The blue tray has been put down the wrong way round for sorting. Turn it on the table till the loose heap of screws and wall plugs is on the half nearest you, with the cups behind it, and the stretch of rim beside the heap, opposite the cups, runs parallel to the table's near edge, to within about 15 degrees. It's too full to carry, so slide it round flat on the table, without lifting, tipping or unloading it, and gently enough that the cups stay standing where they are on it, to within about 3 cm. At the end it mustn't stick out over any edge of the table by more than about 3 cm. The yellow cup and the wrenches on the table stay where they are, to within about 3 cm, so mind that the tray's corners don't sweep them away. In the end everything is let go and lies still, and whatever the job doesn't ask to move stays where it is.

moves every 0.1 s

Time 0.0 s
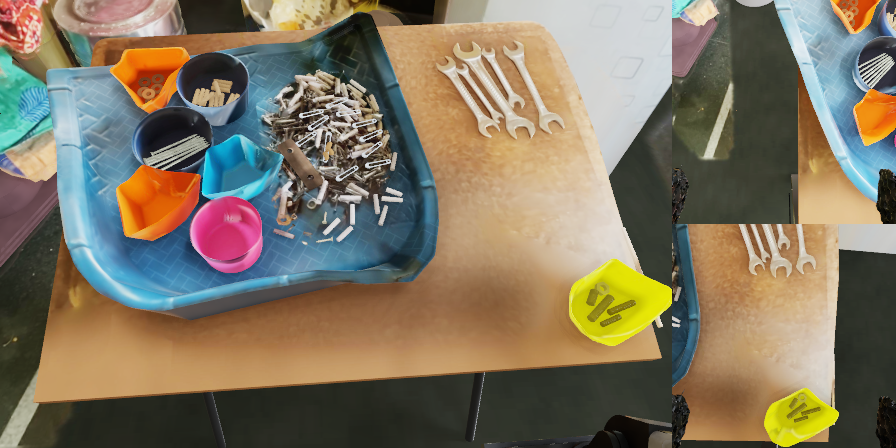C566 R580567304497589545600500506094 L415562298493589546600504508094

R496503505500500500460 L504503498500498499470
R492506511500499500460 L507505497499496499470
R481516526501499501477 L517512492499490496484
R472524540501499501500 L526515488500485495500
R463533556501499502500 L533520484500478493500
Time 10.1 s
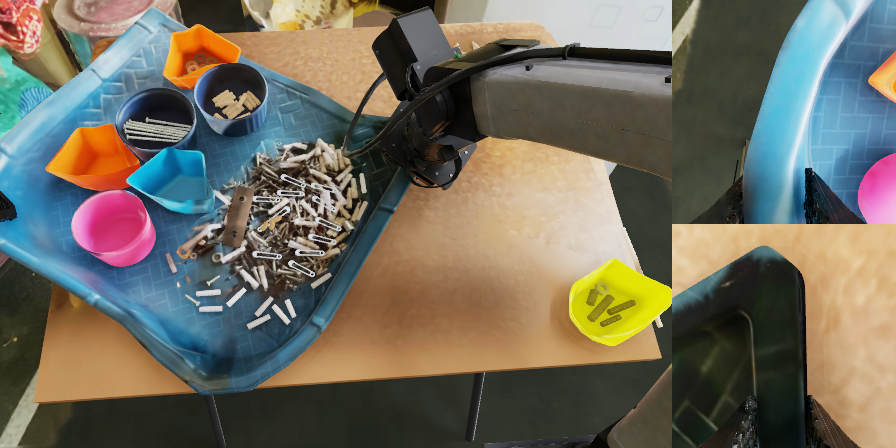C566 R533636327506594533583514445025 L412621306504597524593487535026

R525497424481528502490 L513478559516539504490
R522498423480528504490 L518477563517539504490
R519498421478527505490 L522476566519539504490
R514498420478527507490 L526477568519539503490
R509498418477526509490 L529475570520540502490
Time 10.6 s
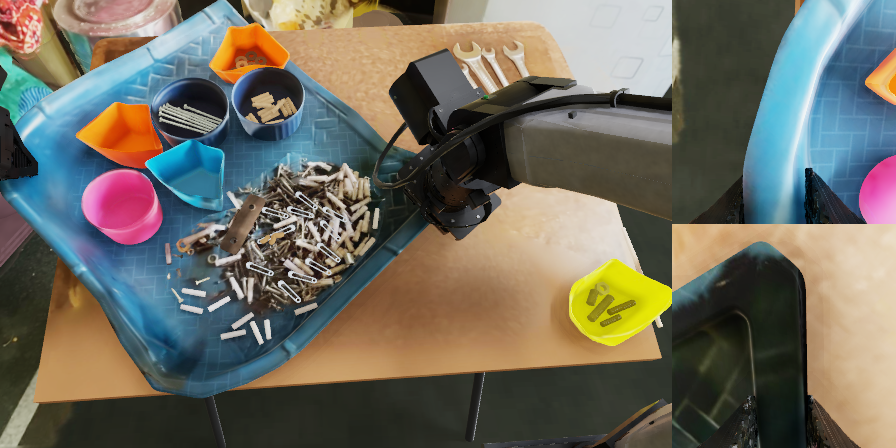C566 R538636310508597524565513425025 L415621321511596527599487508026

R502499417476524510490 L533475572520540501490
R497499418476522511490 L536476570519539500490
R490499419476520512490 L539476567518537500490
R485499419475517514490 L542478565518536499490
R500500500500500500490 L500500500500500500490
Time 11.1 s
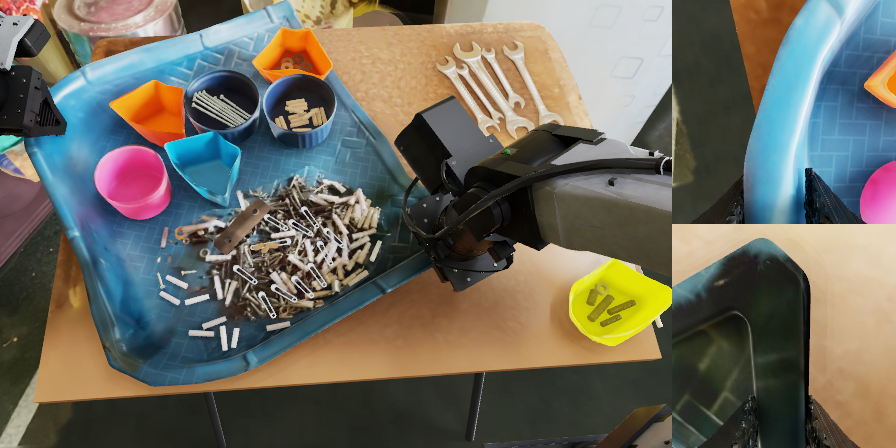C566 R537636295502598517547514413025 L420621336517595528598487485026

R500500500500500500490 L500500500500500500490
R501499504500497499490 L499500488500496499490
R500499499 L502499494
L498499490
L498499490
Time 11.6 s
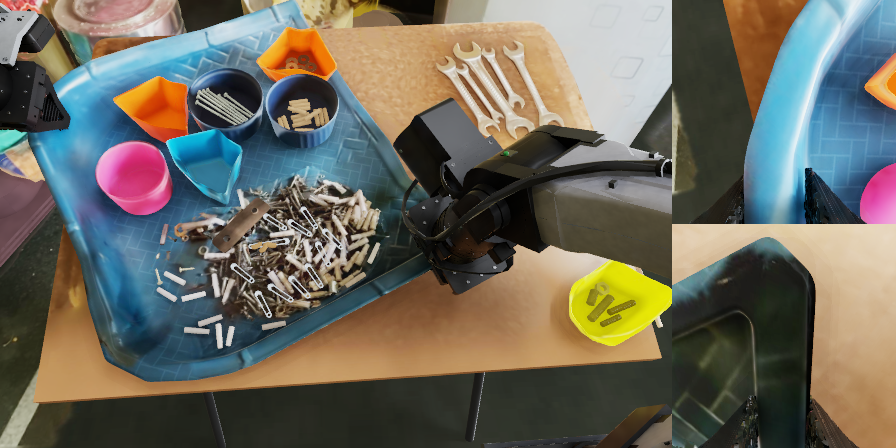C566 R537636295502599517548514414024 L420621337517594530598487485025

R500499497498500499490 L500494493500501500490
R499498494497501499490 L503489495500504500490
R498498488494502499490 L506483502502508500490
R497497481491504499490 L509477509504512500490
R494497473489506500490 L513475518506516500490
R493497465486508500490 L518474527508520500490
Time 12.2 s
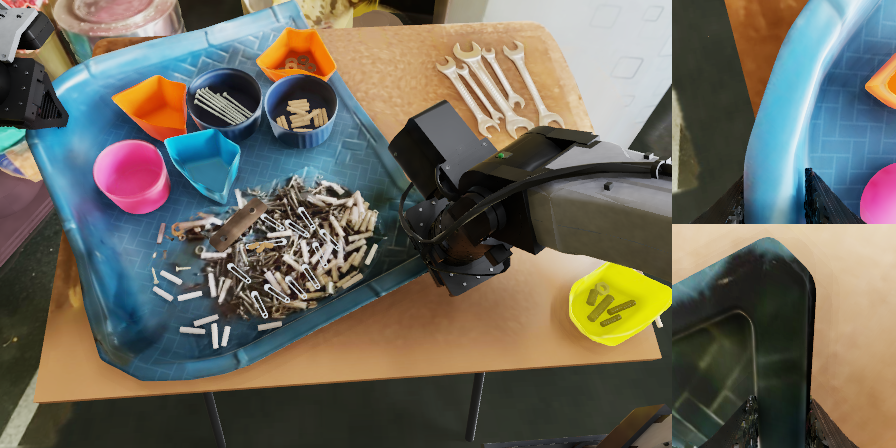C566 R535636294503599516547513413024 L420620338516595528598488484025

R493497459485509501490 L525477533510523499490
R493498454483509503490 L532479536511525498490
R493498450482508504490 L538483538511527497490
R491498445481507506490 L542485540512528497490
R488498442480506509490 L545487539513528496490
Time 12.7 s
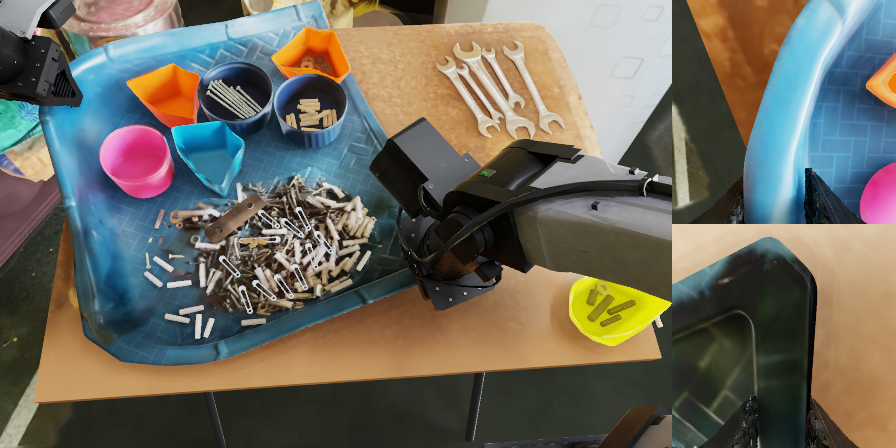C566 R533636289504599515538513408024 L423621347520595526595488472026

R484499440479505511490 L546490538513528496490
R500500500500500500490 L500500500500500500490
R500500500500500500490 L500500500500500500490
R502500507 L499499498
R501500504
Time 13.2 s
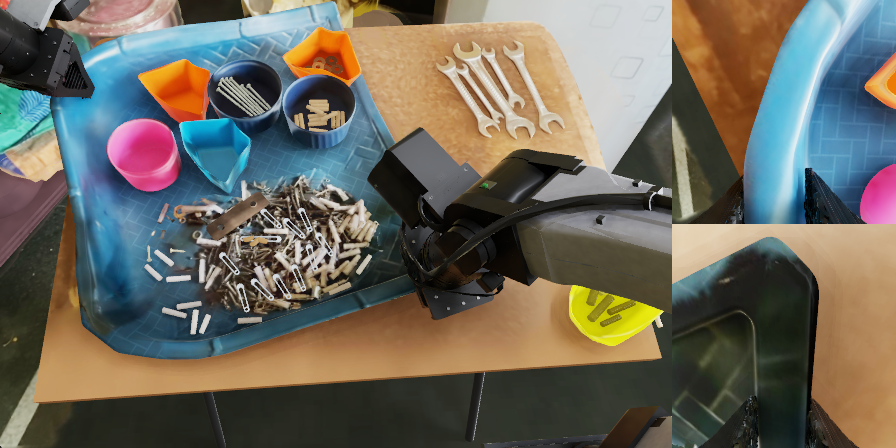C566 R533636288504599515534513407024 L425621350521594526594487468026

R501500504
R501500503
R501500503
R500500503
R500496501498498500504 L501493501500501500504
R500493499497498500500 L502487503501502500500
R498491493495498501500 L506482507502505500500
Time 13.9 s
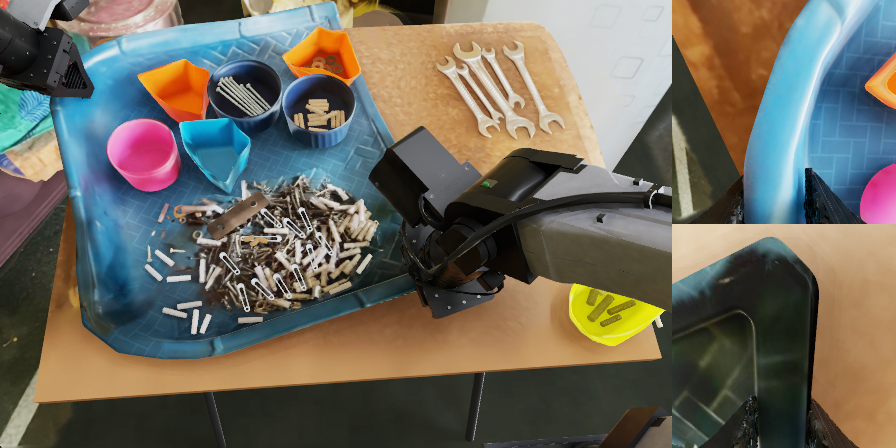C566 R533636288503599515535513407024 L425621349521594525594487469026

R496488487494498502500 L511477511503507500500
R495488482492498502500 L516477516505510499500
R495488477490498503500 L520478520508513498500
R494489471488498503500 L525479522510515497500
R492489466486498504500 L529481524512517496500
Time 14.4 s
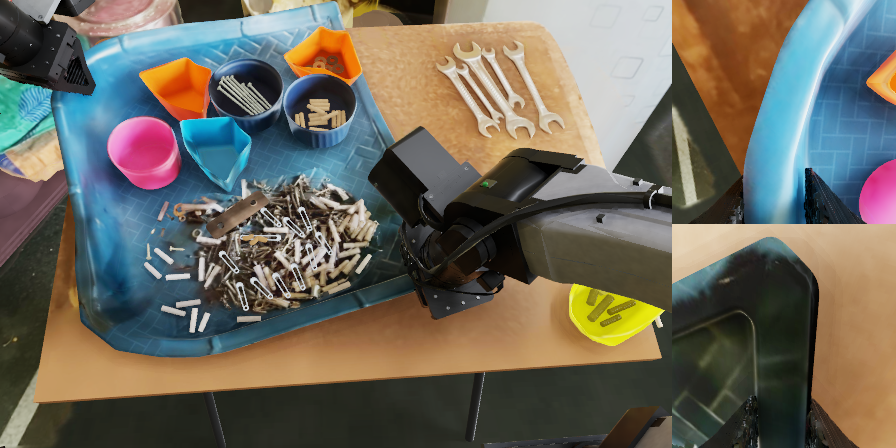C566 R532636287503599515533513407024 L426621350520596521594488467026

R491491462484497504500 L532483526513519496500
R490492458483497505500 L536485528514521495500
R489494457482496506500 L538488530515521495500
R488495455481495506500 L540491530516522495500
R489496457482494506500 L540494529515521495500
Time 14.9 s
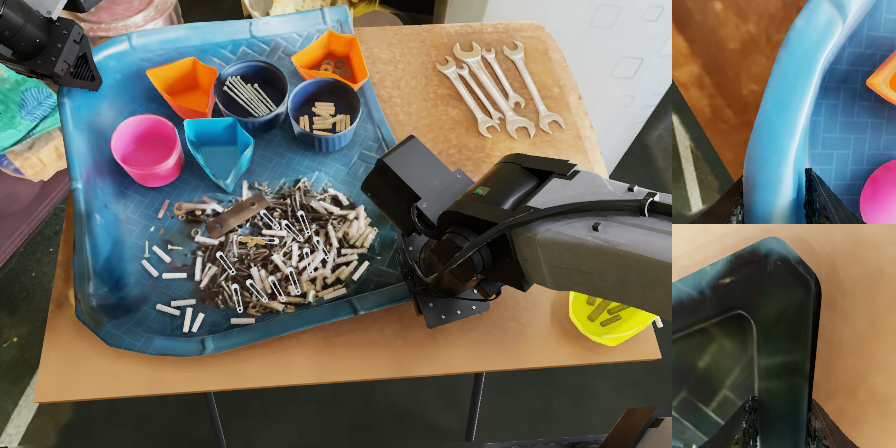C566 R531636284503599512530510405024 L428621352521596521592488463026

R489497458482493506500 L540496529515521495500
R490497460482493506500 L539496528515520495500
R491497462483492505500 L538496527515519495500
R491497463483492505500 L537496526514519495500
R491497463483492505500 L537496526514519495500
R491497463483492505500 L537496526514519495500
R491497463483492505500 L537496526514519495500
R491497463483492505500 L537495526514519495500
R491497463483492505500 L537495526514519495500
R492493461483492506500 L539490526514519495500
R493489460483492506500 L541484527514520495500
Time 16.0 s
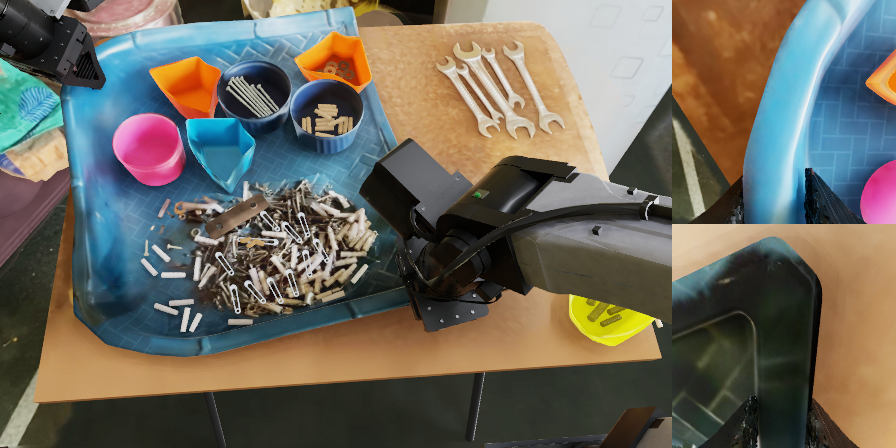C566 R531636283502599510528509404024 L429621353522595521591488460026

R496487456483492508500 L545481528514521495500
R500486453483492509500 L548478527514521495500
R503487452484491510500 L550480526514521494500
R504488454485489510500 L547481526514521494500
R504489458487488509500 L543484526514520494500
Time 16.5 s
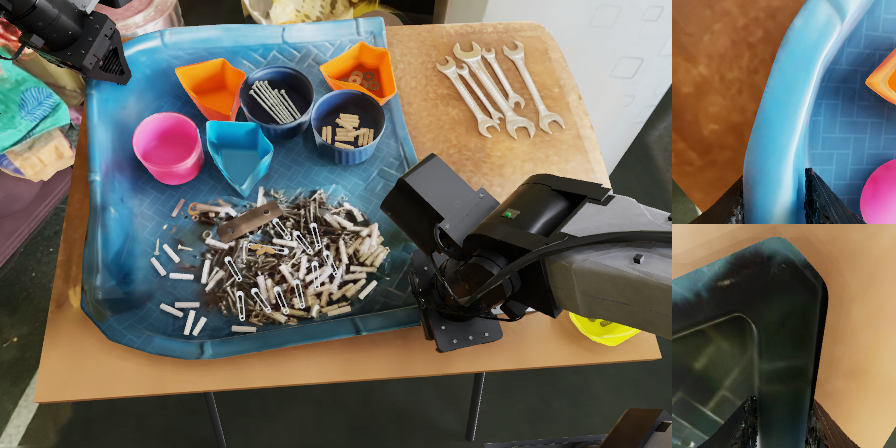C566 R533636276496600504522505403025 L437621356524595518587487452026

R503491460488487509500 L540488526514519494500
R502493464489487508500 L534492525514517494500
R501496467490487507500 L530495525514516494500
R500496470490486506500 L526495525514515494500
R499496473490486505500 L524495525514514494500
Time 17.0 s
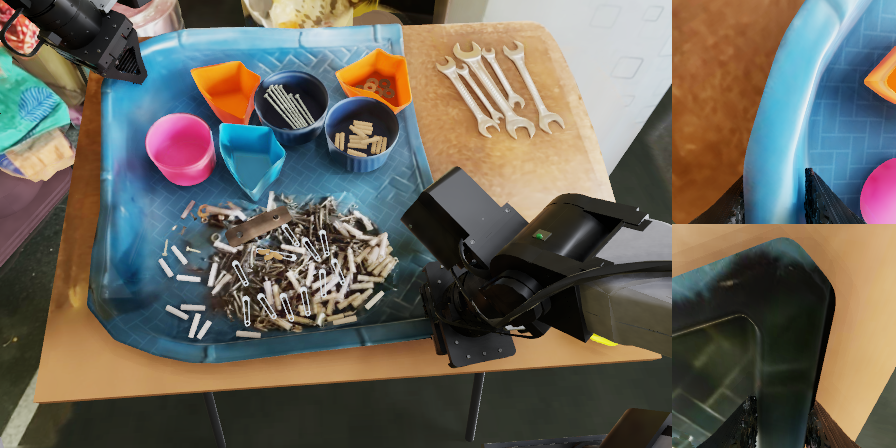C566 R534635273491600503521505402025 L442621356525595517584487448026

R499496474490486504500 L523495525514514494500
R499496474490486504500 L522495525514513494500
R499496474490486504500 L522495525514513494500
R499496474490486504500 L522495525514513494500
R499496475491486503500 L521495524514513494500
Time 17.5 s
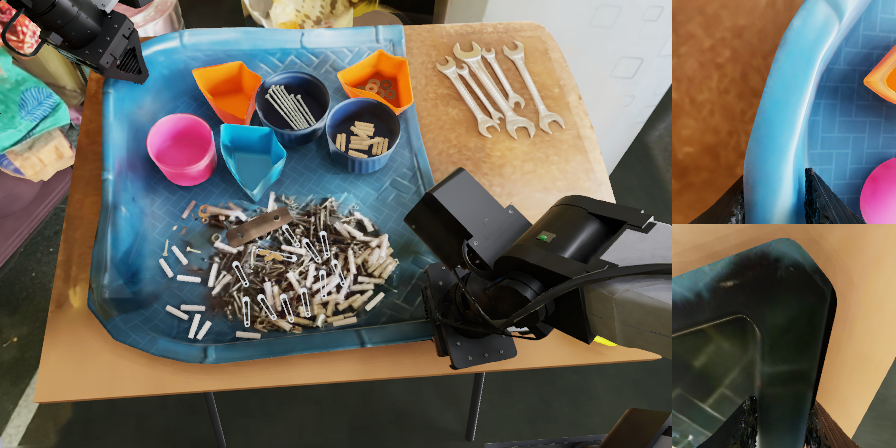C566 R534635272490599502521504402025 L442621356526595517584486447026

R499496476491486503500 L520495524514513495500
R500496478492486502504 L518495524514511495500
R501496481493487501500 L517495523513510496500
R501497483494487500500 L515495523513509496500
R502498486495488500500 L512495522512507498500
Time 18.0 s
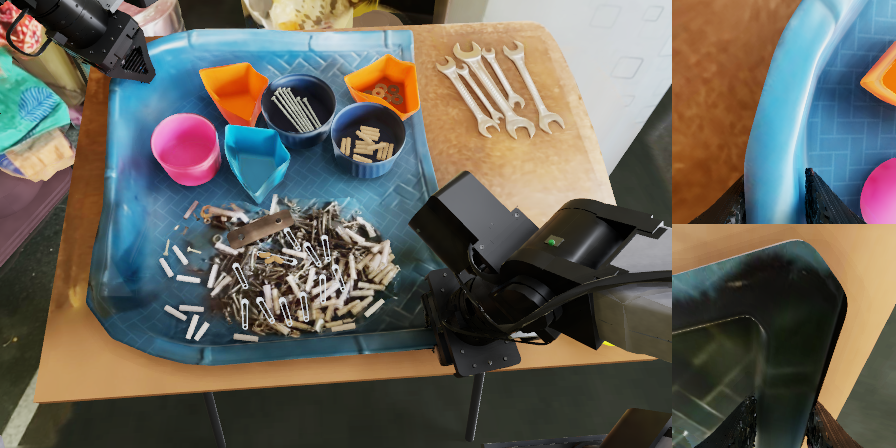C566 R533635269487599498523501403027 L444621356530594517581485443026

R500500500500500500500 L500500500500500500500
R500500500500500500500 L500500500
hold
hold
R501500501501500499531 L499500500500500500539
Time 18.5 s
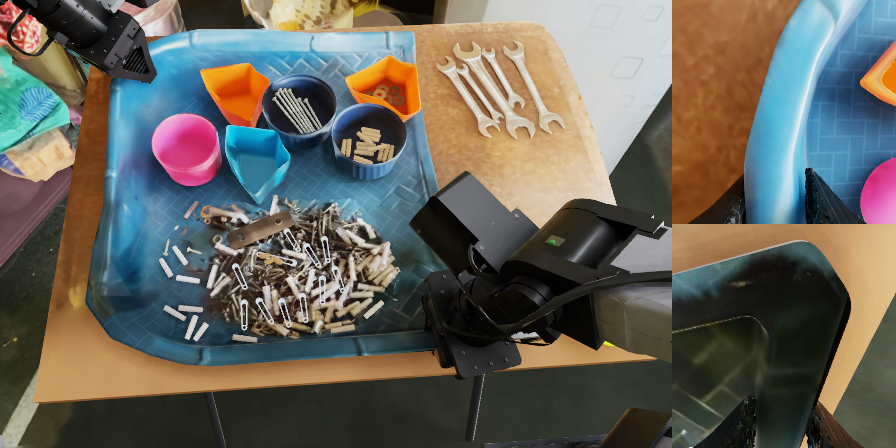C566 R533634268486599496527500404033 L445621357530594518580485441034

R501500501501500499531 L499500501500500500539
R502501507502506498518 L497502498498497501523
R504503517505513497500 L489507493495494501500
R504503517504514497500 L486508491494493502500
R503503516504514497500 L488508491494494502500
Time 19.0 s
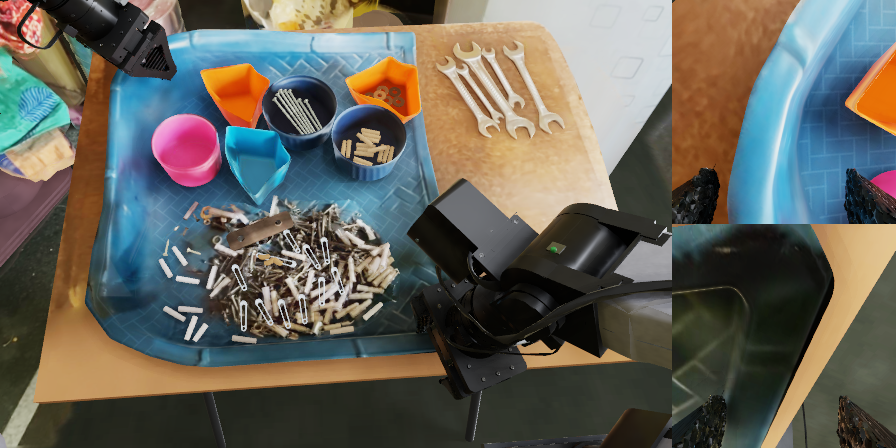C566 R533634265485599492537498407057 L449619359532592520577487437064

R503496515504512497500 L488501490494494502500
R502488514504510497500 L486493489495494502500
R503468514504504498500 L482475485496494502500
R506452513504499498500 L479457479497493501500
R515440514503493498500 L479441471498492501500
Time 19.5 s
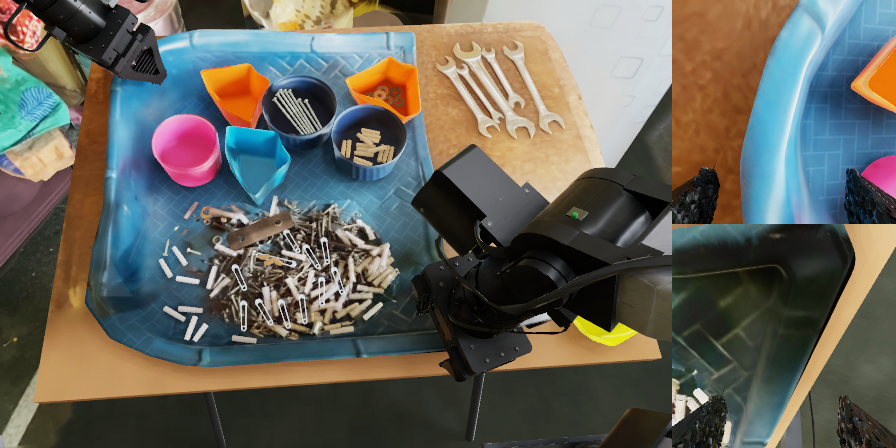C566 R531624269483598494537501407057 L445618356531593517580483443064

R524437512502488497500 L481427464500491502500
R527452507500489495500 L487429466502492502500
R525469501499490494500 L493442468502494502500
R519486495498494494500 L496467475500496501500
R513493496499498495500 L496486480497497501500
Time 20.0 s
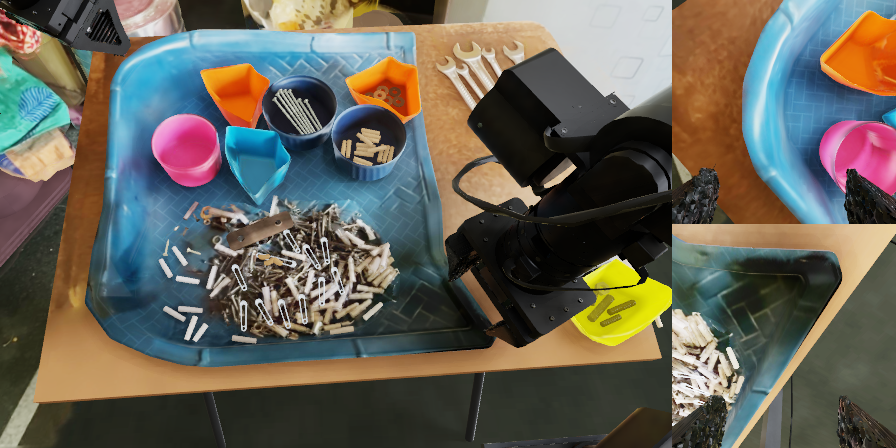C566 R537609272485599492550501414057 L442600349530593522584486447064

R508496499500501497500 L495493485496497501500
R505496503502503498500 L495490488498497502500
R504496505502504498500 L495490489498498502500
R503496505503505498500 L495490489
R503496505502505498500 L496489490
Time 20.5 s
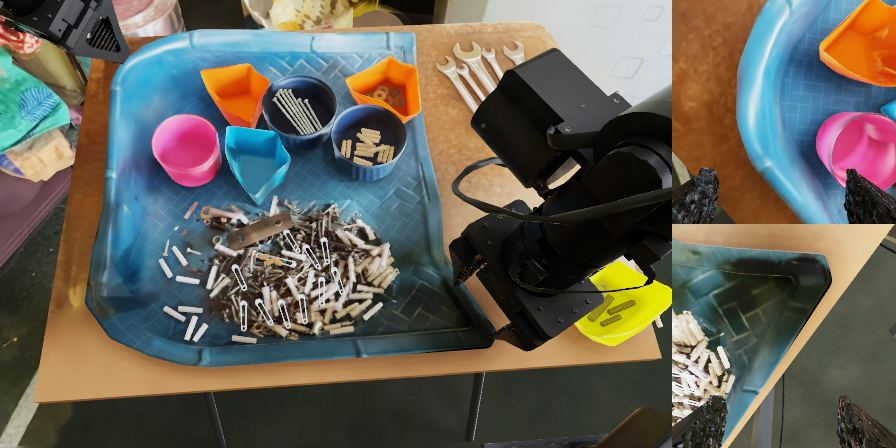C566 R538609271486599491552500415057 L441601347529594519585484449064

R503498504502504498500 L496489493
R502499503502504499500 L497490496
R502500502501503499500 L499494498
hold
L501502501
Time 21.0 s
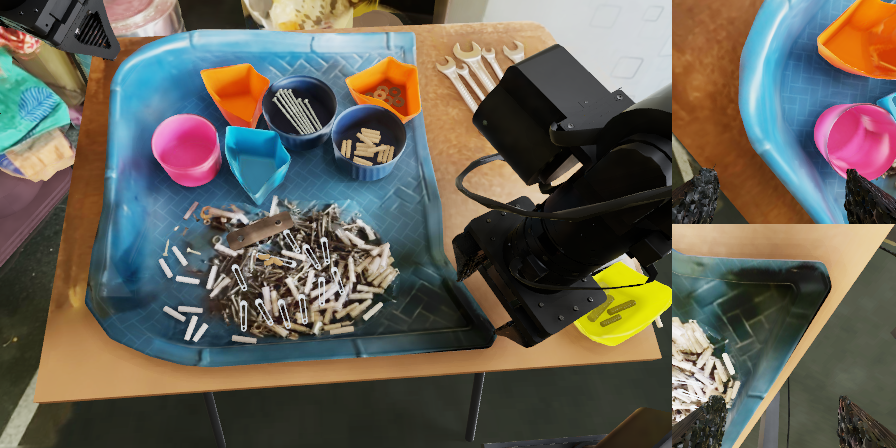C566 R539608272488599493549500413057 L440598346528594520585486450064

L501502501
L501502501
L501502501
L501502501
L501502501
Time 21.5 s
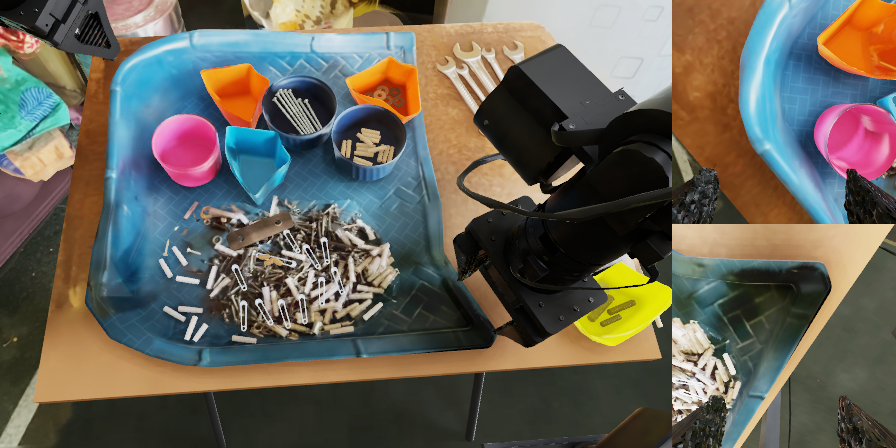C566 R539608272488599493549500413057 L440598346528594520585486450064

L501502501
hold
L501502501
hold
hold
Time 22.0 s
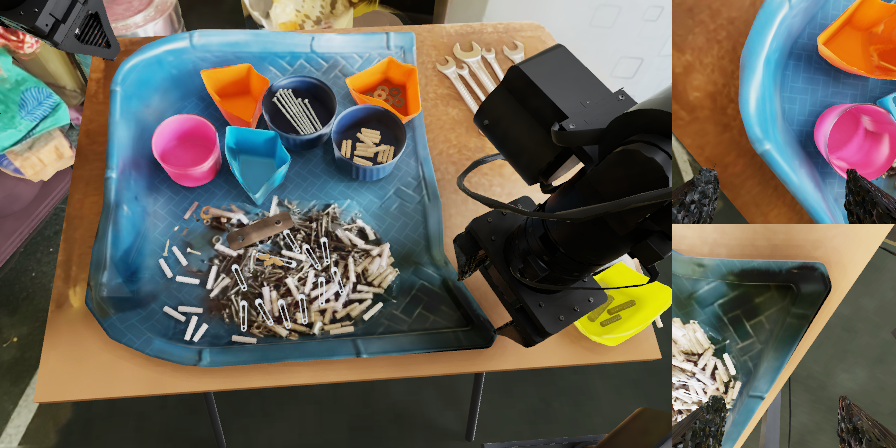C566 R539608272488599493549500413057 L440598346528594520585486450064

hold
hold
hold
hold
hold
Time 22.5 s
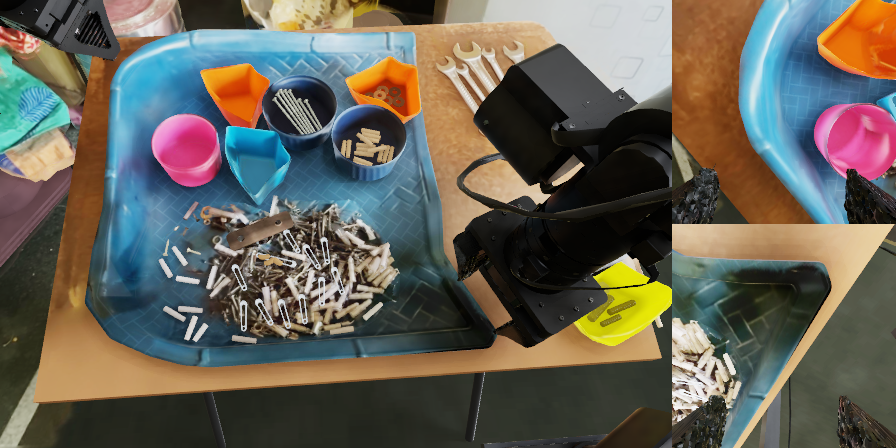C566 R539608272488599493549500413057 L440598346528594520585486450064

done
